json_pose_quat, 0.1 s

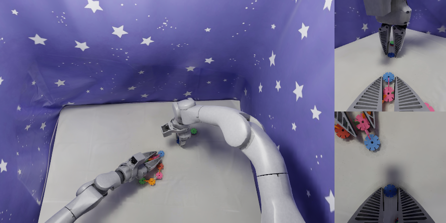R 529 -33 15, 0 0 -100, 96 28 0, 34. L 441 88 40, 52 -63 -57, -77 -64 0, 27. Camera 20 60 1281, 47 -3 -88, -5 -100 0
{"right": {"position": [0.529, -0.033, 0.015], "rotation": [0.001, 0.601, 0.799, -0.002], "gripper": 0.034}, "left": {"position": [0.441, 0.088, 0.040], "rotation": [0.198, 0.802, -0.377, 0.419], "gripper": 0.027}}

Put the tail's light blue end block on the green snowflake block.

{"left": {"position": [0.441, 0.089, 0.038], "rotation": [0.197, 0.802, -0.377, 0.418], "gripper": 0.023}}
